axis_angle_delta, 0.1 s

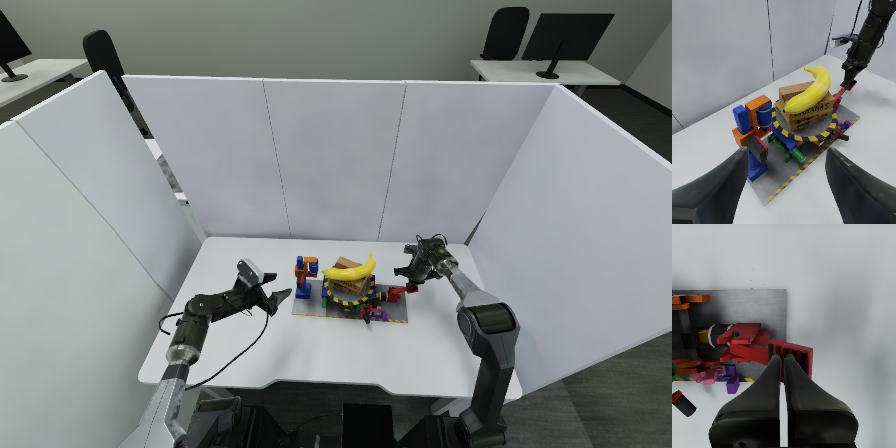R 408 -215 117, 6 4 -100, -2 -100 -4, 2. L 277 193 297, 65 -59 -48, -67 -74 0, 61. Camera -95 19 944, 68 4 -73, 5 -100 0

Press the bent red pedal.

right position: -0.3 -1.8 -4.0; rotation: -0.53 0.84 -0.15 3.2; gripper: 0.3
left position: 0.0 0.0 0.0; rotation: 0.30 -0.95 -0.07 0.1; gripper: 6.2
